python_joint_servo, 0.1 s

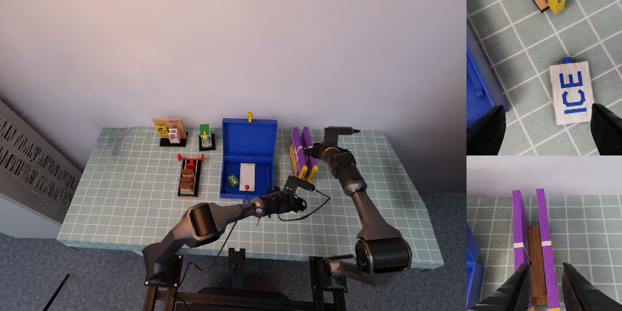R joints 6 80 -59 -11 30 15, 390 -265 234, 69 0 -73, -1 -100 -1, 23. L joints -67 124 -97 21 46 -52, 248 -157 89, 39 -22 -89, -48 -88 1, 64. Camera -126 20 1053, 50 3 -86, 2 -100 -2
right.servo_j([0.107, 1.391, -1.028, -0.185, 0.520, 0.264])
right.gripper.move(0.023)
left.servo_j([-1.178, 2.169, -1.700, 0.373, 0.806, -0.911])
left.gripper.move(0.064)

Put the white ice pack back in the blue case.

left.servo_j([-1.222, 2.206, -1.751, 0.447, 0.848, -1.055])
left.gripper.move(0.065)
